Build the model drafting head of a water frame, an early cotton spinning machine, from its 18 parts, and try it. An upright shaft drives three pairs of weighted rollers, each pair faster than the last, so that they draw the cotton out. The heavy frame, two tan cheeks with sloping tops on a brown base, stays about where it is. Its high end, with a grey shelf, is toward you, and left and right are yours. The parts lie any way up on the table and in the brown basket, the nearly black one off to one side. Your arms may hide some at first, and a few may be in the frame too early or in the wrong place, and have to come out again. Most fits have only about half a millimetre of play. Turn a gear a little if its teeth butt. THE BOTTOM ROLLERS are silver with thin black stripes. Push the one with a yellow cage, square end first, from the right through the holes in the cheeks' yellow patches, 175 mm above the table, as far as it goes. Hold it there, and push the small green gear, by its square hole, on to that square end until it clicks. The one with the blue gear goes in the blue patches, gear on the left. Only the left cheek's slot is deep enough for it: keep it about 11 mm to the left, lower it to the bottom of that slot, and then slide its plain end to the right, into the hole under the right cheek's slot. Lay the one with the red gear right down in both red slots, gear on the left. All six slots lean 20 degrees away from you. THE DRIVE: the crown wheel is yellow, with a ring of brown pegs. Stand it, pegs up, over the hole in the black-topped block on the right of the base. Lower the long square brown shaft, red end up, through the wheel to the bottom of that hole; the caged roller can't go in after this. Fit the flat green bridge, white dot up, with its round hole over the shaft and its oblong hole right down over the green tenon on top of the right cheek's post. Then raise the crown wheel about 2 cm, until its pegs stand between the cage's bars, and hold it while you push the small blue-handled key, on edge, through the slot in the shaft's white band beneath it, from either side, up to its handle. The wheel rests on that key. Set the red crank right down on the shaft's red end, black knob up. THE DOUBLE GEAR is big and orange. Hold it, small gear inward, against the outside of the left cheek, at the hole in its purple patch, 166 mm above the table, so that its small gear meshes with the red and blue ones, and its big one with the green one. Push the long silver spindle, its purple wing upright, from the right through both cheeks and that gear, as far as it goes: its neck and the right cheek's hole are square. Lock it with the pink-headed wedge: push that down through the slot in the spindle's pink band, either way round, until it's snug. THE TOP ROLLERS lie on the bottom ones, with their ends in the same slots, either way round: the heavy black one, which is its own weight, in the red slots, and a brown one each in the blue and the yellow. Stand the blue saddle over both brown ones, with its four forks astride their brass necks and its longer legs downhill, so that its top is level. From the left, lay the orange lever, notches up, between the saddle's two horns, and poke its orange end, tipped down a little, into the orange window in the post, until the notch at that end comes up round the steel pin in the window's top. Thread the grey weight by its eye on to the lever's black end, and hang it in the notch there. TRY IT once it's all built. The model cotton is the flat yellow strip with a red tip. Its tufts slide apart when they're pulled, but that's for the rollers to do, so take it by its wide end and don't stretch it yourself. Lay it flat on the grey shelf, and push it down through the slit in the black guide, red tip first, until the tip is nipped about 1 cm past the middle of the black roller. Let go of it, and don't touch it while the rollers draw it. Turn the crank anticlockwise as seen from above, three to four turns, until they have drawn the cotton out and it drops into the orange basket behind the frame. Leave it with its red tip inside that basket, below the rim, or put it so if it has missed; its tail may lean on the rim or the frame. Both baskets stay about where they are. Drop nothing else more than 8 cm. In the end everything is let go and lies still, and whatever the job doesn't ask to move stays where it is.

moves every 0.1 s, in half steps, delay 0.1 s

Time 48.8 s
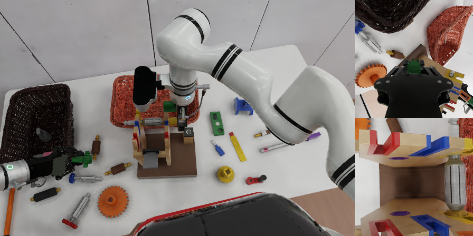C563 R502655326499600502495498600035e544578293 L432664304558569544523434572022e398579224

R494498499 L542480542496494483490
R494498499 L554472553496494481490
R494498499 L534484532499496487490
R494498499 L532484530498496489490e510516519
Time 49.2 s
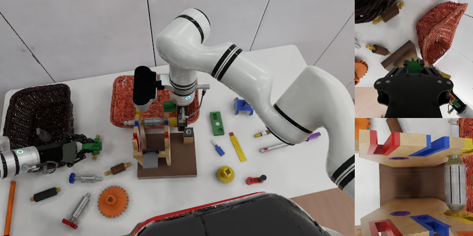C563 R502655326499600502495498600035e544578293 L440660313563563545512434574022e400581231

R494498499 L533484534495494487490
R494498499 L541480536497498485490
R494498499 L534484530499498487490
R494498499 L520488519500498492490
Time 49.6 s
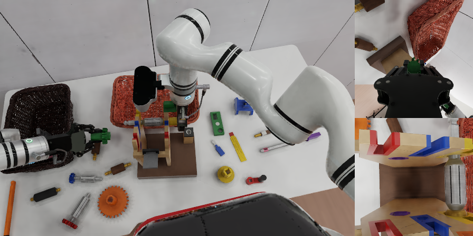C563 R502655326499600502495498600035e544578293 L445658318566559546505436576022e402584234

R494498499 L517490514499498494490
R494498499 L515490514497498493490
R494498499 L517490516499498494490
R494498499 L515492514499498496490
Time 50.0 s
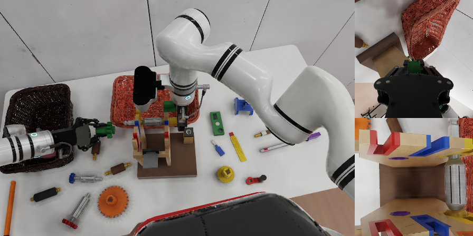C563 R502655326499600502495498600035e544578293 L448656322568557547501436577022e404585237

R494498499 L514492511499498496490
R494498499 L512492511499498496490
R494498499 L512494511499498494490
R494498499 L510494508
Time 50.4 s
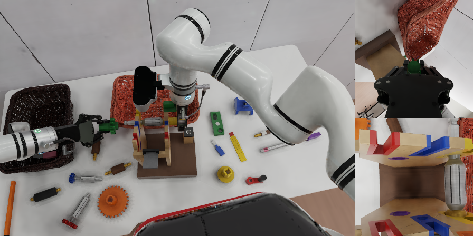C563 R502655326499600502495498600035e544578293 L450655324568555548497437577022e404585238

R494498499 L509496504
R494498499 L506496501
R494498499 L502496500
R494498499
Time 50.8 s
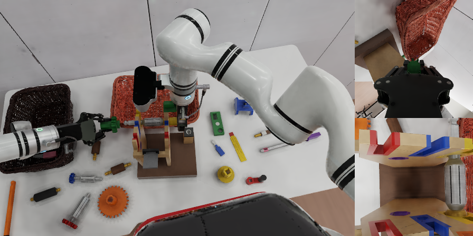C563 R502655326499600502495498600035e544578293 L451654325569554548497437577022e405586240

R494500499
R494498499
R494498499
R494498499
R494498499
R494498499
R494498499
R494498499
R494498499
R494498499 L506500501499504494508
R494498499 L510500502500508490500
R494498499 L517500506503510488500
R494498499 L519500506503510486500
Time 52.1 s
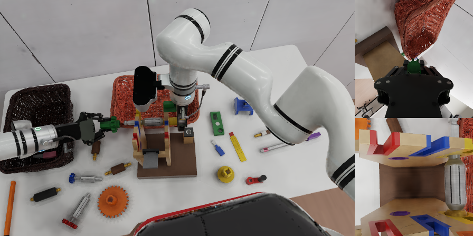C563 R502655326499600502495498600035e544578293 L451654325574550545497436577022e409588244

R494498499 L524500503500506492500
R494498499 L532498503e500504498
R494498499 L516500500
R494498499 L506502499
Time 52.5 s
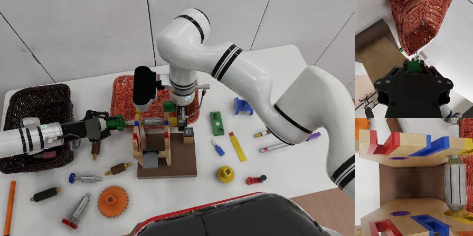C563 R502655326499600502495498600035e544578293 L456654326577548543497436577022e413590248

R494500499 L510502500
R494500499 L510502500
R494498499 L511502498
R494498499 L513500499
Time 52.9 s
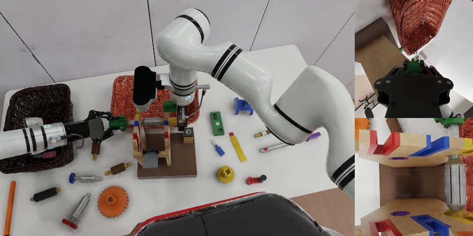C563 R502655326499600502495498600035e544578293 L458654326577548543497436577022e412590247

R494500499 L512500501
R494500499 L506502499
R494498499
R494498499
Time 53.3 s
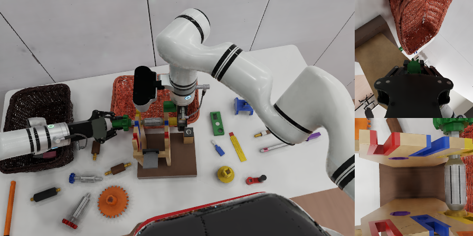C563 R502655326499600502495498600035e544578293 L459654326577548543497436577022e411590245

R494500499
R494500499
R494498499
R494498499
R494500499
R494500499
R494500499
R494498499
R494498499
R494500499
R494500499 L508500500502500498500
R494500499 L514500501
R494498499 L516500501
R494498499 L514500501502502498500
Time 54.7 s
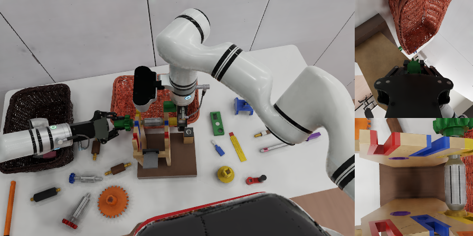C563 R502655326499600502495498600035e544578293 L461654326577547544496435576022e411591245

R494500499 L514500501
R494500499 L518498500
R494498499 L516498500
R494498499 L506500499
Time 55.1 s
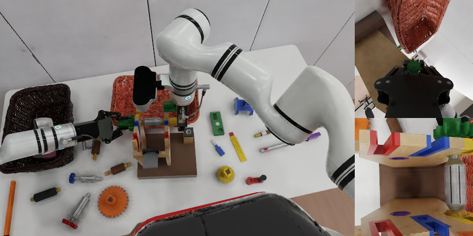C563 R502655326499600502495498600035e544578293 L463654326577546544496435576022e411591244

R494498499 L506500499
R494500499 L506498499
R494500499 L506498499
R494500499 L506498499
R494500499 L506498499
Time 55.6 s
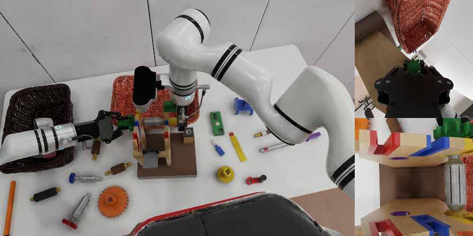C563 R502655326499600502495498600035e544578293 L463654326577546544496435576022e411591244

R494500499 L506498499
R494500499 L506498499
R494500499 L506498499
R494498499 L506498499
R494498499 L506498499
R494500499 L506498499
R494500499 L506498499
R494500499 L504500499500500500490
R494500499 L502500500
R494500499 L502500500500500500514
R494500499 L502500500500502500515
R494498499 L502500500500502500512
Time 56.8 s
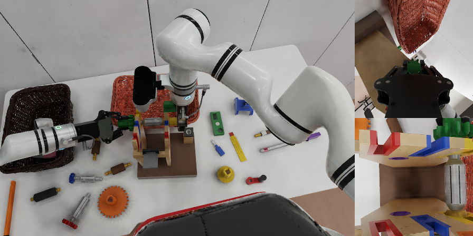C563 R502655326499600502495498600035e544578293 L464655326577546544496435576033e411591244

R494498499
R494500499
R494500499
R494500499
R494498499 L489492494
R494498499 L478486487
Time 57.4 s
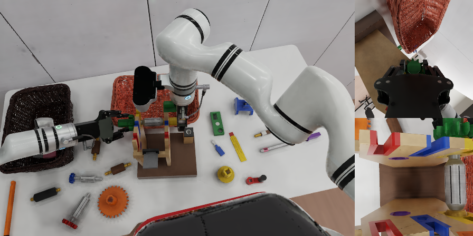C563 R502655326499600502495498600035e544578293 L464654326578546543497434575036e411591244

R494500499 L470486485
R494500499 L481492494
R494500499 L485492495
R494500499 L485490493
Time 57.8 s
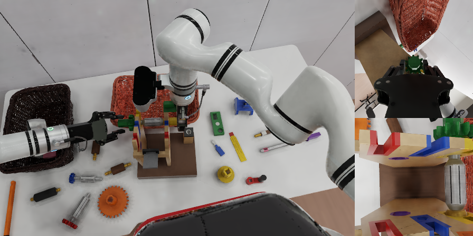C563 R502655326499600502495498600035e544578293 L460652324578546543497435576036e409589242

R494498499 L483492494
R494498499 L485492495
R494500499 L485492495
R494500499 L483492494
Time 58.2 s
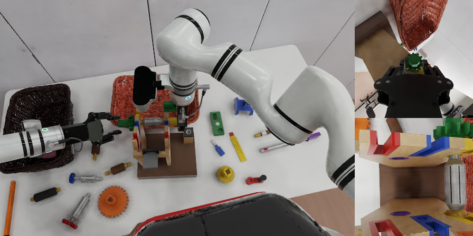C563 R502655326499600502495498600035e544578293 L458651322578546543497435576036e408588241

R494500499 L489494495
R494498499 L492496498
R494498499 L496498499
R494500499 L496500501
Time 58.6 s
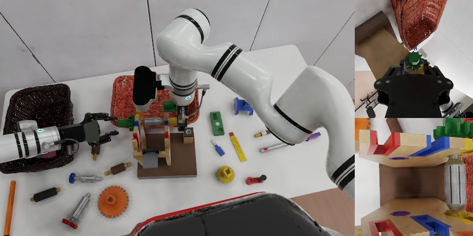C563 R502655326499600502495498600035e544578293 L457650321578546543497435576036e407588241

R494500499 L496500501
R494498499 L496500501
R494498499
R494500499
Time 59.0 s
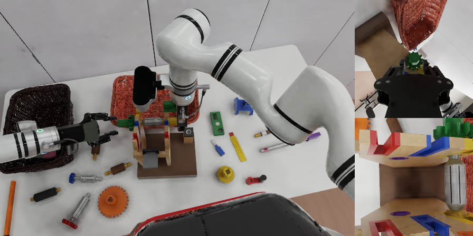C563 R502655326499600502495498600035e544578293 L456650322577546543497435576036e407588240

R494500499
R494500499
R494498499
R494498499
R494500499
R494500499
R496500499
R498500500
R498500500500500500514
R498498500500500500506
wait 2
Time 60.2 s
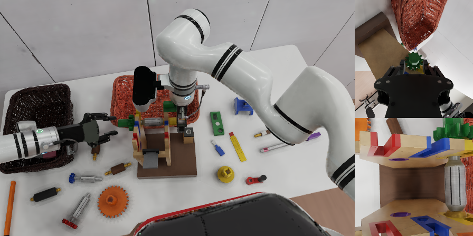C563 R501655326498600502495498600041e544579293 L456650322577546543497435576036e407588240

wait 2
R515486499
R529472500
R542466503
R556468506
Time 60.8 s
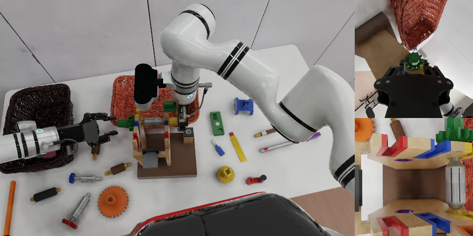C563 R503651326496600502494498600041e547579294 L456650322577546543497435576036e407588240

R539482507
R525496506
R516502503
R516500503
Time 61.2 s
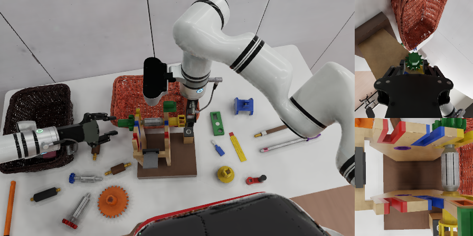C563 R506648326496600502494498600041e550579296 L456650322577546543497435576036e407588240

R514500503
R514502503
R512502503
R508500502
R506500501
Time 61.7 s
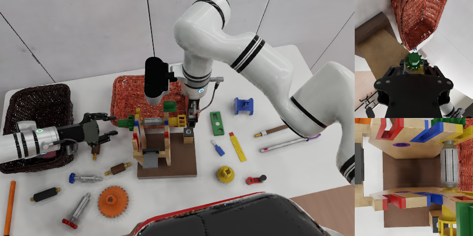C563 R508648326498600501495498600041e551579296 L456650322577546543497435576036e407588240

hold
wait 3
R509480496499502512500 L499496487507512506500
R516462493500504527500 L496494472514528511500
R528450492498508536500 L502492464515534514500
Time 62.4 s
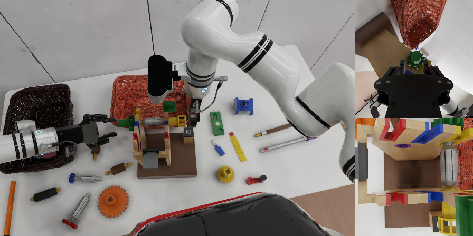C563 R508644325489599502495497600041e558582296 L455650319579547539506431572036e407587242

R535450491498510538500 L511490459515534514500
R535448491498510538500 L510492455515534514500
R533448491498508538500 L506494456515534516500
R531446490500508539500e593522479 L505498458515534516500
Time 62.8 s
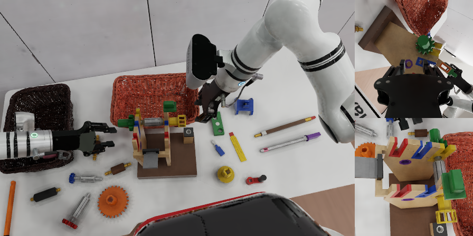C563 R514632324461592502501498600041e575589295 L457648310582551525529425559036e408584245

R531446488500508539500e592520473 L503498460515536516500
R521466497499506522500 L500502461513534515500
R512492501499504506500 L500504465515534514500
L497508467515536514500
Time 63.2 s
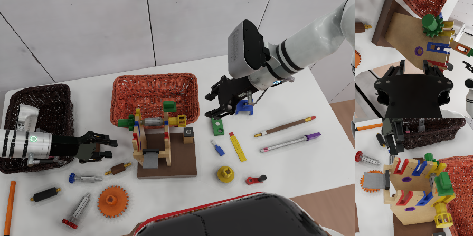C563 R518626322447585504505499600041e587592292 L457649302581558511550423540036e408581247

L495508468513534515500
Re516490501 L496510471513534515500
Re518488502 L490512471515536514500
L487514477515534514500
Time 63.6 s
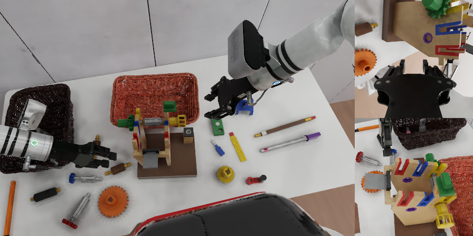C563 R518625322447585504506499600041e588591292 L456651295576565498564425517036e409579251

L488516479513534515500
L486516480515536516500
L485516482515536514500
L483520486513534513500
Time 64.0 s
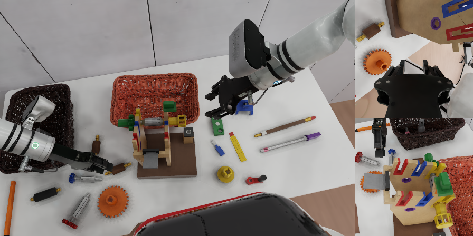C563 R518625322447585504506499600041e589591292 L453654291567573487573432492036e411577254

L480522489513534515500
L479522493515534516500
Re512492501 L478522497515536514500
Re512490501 L473524502515534514500
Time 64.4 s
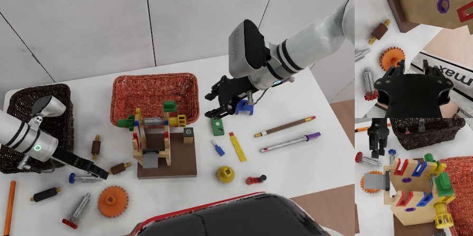C563 R518626322447585504506499600041e589590292 L448659289556581480574441466036e414575257

L475526503515534516500
L474528507515534516500
L473526510515536514500
L472528516515534514500
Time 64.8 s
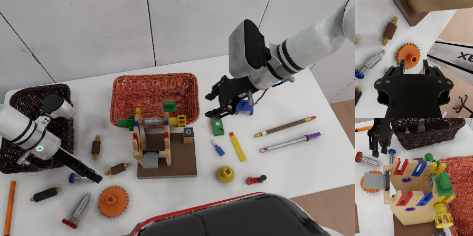C563 R518626322447585504506499600041e590590292 L442664290542588477567453443036e416574260

L473530519515534516500
L471532520515534516500
L472530523515536514500
L474532525515536514500
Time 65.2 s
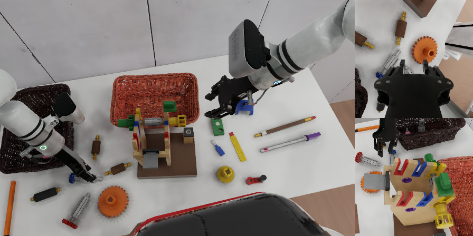C563 R518625322447585504506499600041e590590292 L436671293528594479554466423036e419575262

L476532525515534514500
L480530514515534514500
L485526503515536514500
L483526494515536514500
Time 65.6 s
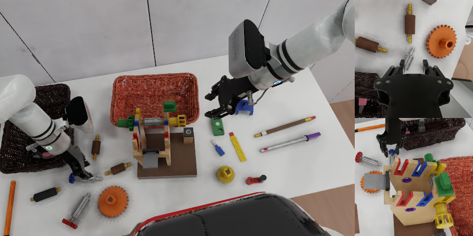C563 R518626322447585504506499600041e591590292 L433677296514598484535480409036e418575261

L481524492515534514500e469502473
L485522493513532513500e473504474
L487520493512528511500
L491516496510522508500
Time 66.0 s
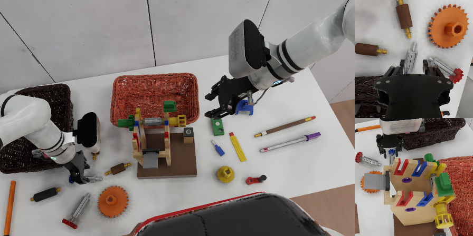C563 R518626322447585504506499600041e591590292 L430681295503600492514491401036e414575257

L492508498505510503500
L494508499505510503500
L492512498507514506500
L493514496509518506500
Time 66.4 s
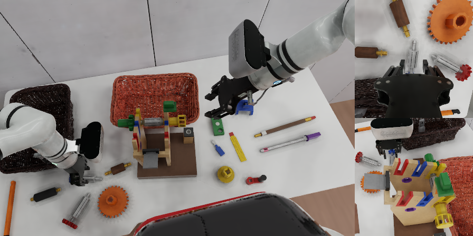C563 R518626322447585504506499600041e591590292 L429684294499600496505496400036e412575255

L492514498509518506500
L494508499505510505500
hold
hold
